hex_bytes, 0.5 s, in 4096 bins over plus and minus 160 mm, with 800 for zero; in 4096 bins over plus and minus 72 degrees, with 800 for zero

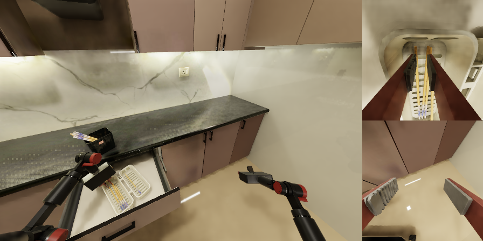R 413 710 498, 2 69 73, 100 -1 -2, 70. L -481 733 444, 7 99 13, 67 -14 73, 15. Base. Camera 580, -1 51 86, 100 2 0

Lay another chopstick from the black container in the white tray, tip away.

8008008008008008000007ED82A7298047FE806C99800800800
